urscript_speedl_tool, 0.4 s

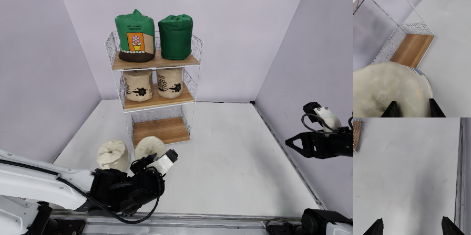R 389 340 285, -14 72 68, 98 0 20, 66. L -61 448 283, 28 38 88, 64 61 -46, 36. Camera 590, 1 66 76, 100 -2 0

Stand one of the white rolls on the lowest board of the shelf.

speedl(in_tool([0.000, 0.000, 0.000, 0.00, 0.00, 0.00]), a=5) # right
rq_move(76) # right
speedl(in_tool([-0.014, -0.066, 0.100, -0.01, -0.02, 0.01]), a=5) # left
rq_move(170) # left
